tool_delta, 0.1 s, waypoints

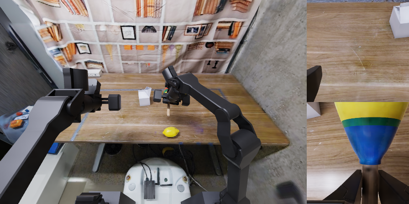R 82 474 459, -11 89 44, 99 14 -5, 11. L -221 361 357, 0 66 75, 100 0 0, 84. Camera 641, 0 72 70, 100 1 0

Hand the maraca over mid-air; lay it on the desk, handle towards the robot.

R491501486500498511489 L501500499500500500500
